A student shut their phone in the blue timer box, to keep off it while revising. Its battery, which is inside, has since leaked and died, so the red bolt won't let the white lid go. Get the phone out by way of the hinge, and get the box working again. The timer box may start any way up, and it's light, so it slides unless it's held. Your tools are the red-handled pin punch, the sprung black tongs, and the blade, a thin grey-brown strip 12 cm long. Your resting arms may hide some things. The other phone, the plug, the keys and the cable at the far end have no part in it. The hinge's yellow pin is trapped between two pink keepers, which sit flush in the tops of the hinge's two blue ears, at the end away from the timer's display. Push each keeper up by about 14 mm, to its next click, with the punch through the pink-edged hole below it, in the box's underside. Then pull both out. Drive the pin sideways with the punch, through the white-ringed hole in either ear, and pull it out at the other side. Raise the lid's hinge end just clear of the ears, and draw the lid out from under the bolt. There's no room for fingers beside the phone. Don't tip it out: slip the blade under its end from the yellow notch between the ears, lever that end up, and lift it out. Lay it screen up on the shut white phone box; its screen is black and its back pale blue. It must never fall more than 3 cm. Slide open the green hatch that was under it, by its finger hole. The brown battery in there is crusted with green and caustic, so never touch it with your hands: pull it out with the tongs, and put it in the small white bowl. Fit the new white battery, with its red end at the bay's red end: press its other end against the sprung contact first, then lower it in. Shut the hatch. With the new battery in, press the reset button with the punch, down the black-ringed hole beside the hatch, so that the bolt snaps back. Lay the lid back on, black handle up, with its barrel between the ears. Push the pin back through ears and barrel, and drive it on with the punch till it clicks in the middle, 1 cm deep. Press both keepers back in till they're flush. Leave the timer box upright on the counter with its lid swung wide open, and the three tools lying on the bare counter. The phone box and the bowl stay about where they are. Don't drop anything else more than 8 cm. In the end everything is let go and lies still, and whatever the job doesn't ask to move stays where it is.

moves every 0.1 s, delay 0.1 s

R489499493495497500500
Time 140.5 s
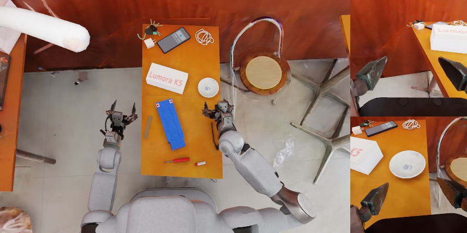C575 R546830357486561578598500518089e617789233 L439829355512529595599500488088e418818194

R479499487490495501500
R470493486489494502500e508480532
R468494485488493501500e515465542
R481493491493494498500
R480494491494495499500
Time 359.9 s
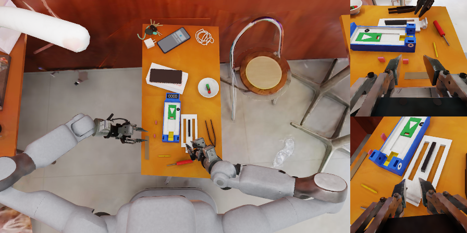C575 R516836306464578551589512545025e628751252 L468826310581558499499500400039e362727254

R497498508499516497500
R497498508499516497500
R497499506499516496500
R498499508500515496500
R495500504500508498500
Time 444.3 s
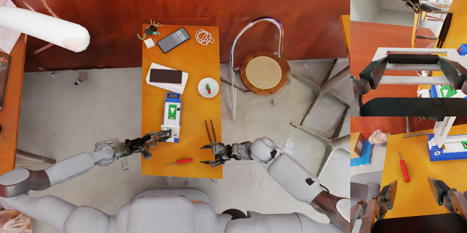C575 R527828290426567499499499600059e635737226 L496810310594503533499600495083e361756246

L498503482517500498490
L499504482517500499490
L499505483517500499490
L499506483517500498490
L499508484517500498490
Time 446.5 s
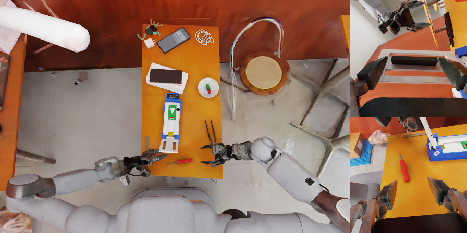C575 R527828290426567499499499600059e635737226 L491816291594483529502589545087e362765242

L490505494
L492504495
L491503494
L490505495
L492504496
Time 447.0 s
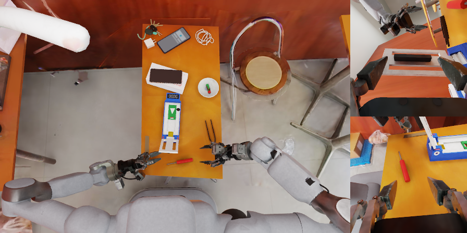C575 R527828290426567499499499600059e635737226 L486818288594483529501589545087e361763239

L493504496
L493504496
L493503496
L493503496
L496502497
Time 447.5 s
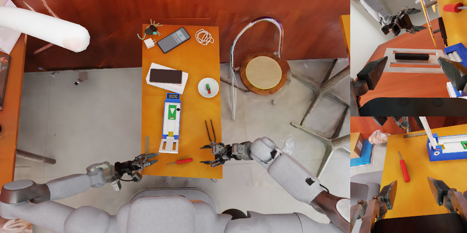C575 R527828290426567499499499600059e635737226 L483819286594483529501589545087e360762238

L498502499
hold
hold
hold
hold
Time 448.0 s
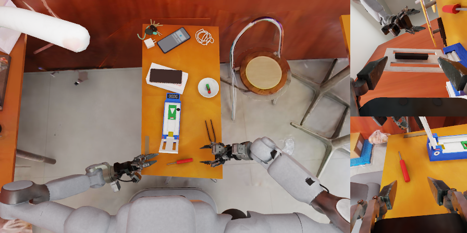C575 R527828290426567499499499600059e635737226 L482819286594484530501589545087e360762237

hold
hold
hold
hold
hold
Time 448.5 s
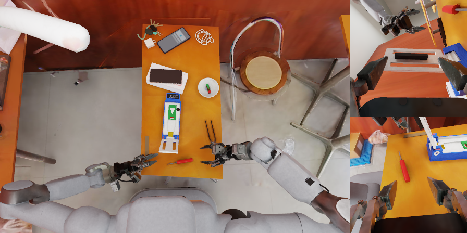C575 R527828290426567499499499600059e635737226 L482819286594484529501589545087e360762237

hold
hold
hold
hold
hold
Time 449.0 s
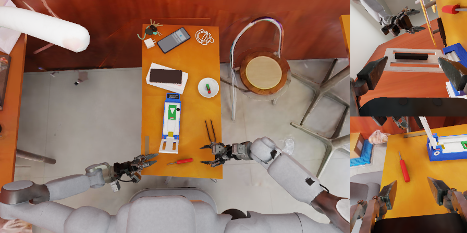C575 R527828290426567499499499600059e635737226 L482819286594484529501589545087e360762237

done
